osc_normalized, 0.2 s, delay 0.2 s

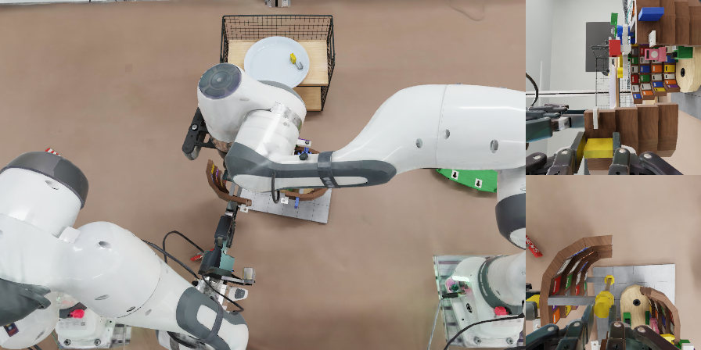R 268 104 228, -1 -1 -100, 97 -25 0, 18. L 175 127 188, 97 -24 1, 1 0 -100, 28. Camera -41 28 1065, 32 2 -95, -1 -100 -3

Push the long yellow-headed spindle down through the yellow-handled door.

[0.001, -0.003, 0.032, 0.000, 0.000, 0.000, 0.99, 0.000, 0.000, 0.000, 0.000, 0.000, 0.000, 0.99]
